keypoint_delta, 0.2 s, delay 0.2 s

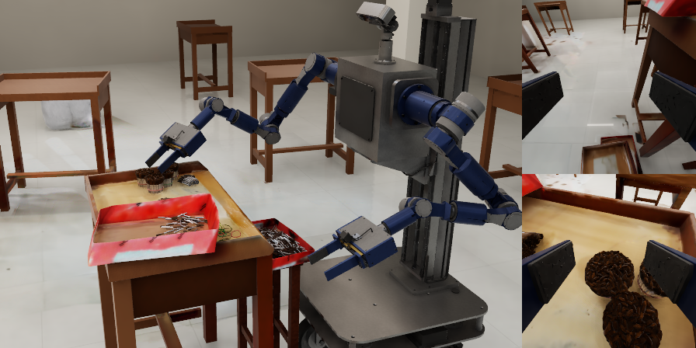R -350 668 1916, -64 54 -54, -65 0 76, 70. L 151 731 1340, -87 37 -33, -34 4 94, 86. Camera 759, 0 34 94, 100 0 0

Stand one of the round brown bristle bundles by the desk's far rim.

R495516495496500504502500497 L500500500500499500500499500
